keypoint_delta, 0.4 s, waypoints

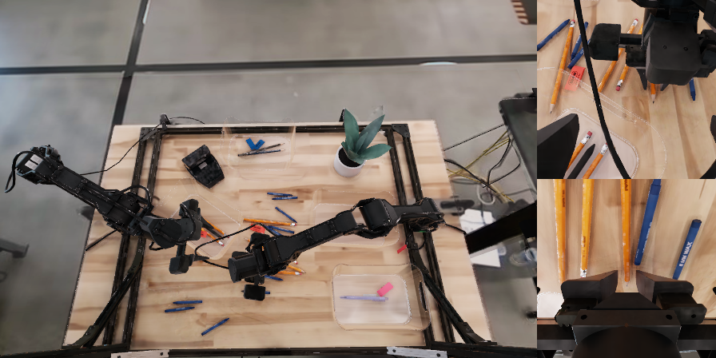R -71 1020 168, -34 94 3, -10 0 -100, 23. L -179 856 211, 69 73 -5, -5 -3 -100, 79. Camera 1033, -2 91 42, 100 2 0

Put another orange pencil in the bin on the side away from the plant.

R500500500498501478502501523 L500500500500499495501500504
